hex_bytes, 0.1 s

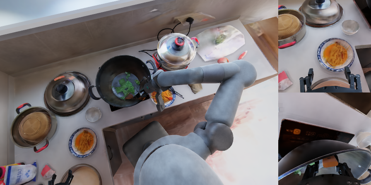R -12 759 234, -44 90 1, -63 -31 -71, 34. L -376 726 -188, -20 58 79, 96 -2 26, 70. Camera 931, 0 95 31, 100 0 0

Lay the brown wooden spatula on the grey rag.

82980B8597F280A80583A800800800800800800000
